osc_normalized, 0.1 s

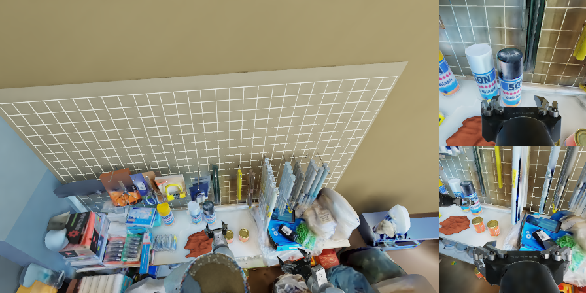R 306 -323 198, 79 23 -56, 29 -96 1, 104. L 516 2 127, 83 10 -54, 12 -99 1, 76. Camera -55 -17 1283, 70 -3 -71, -8 -100 -3

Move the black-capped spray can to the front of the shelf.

[0.000, 0.000, 0.000, 0.000, 0.000, 0.000, -1.00, 0.004, 0.005, -0.005, -0.007, 0.005, 0.018, -0.47]
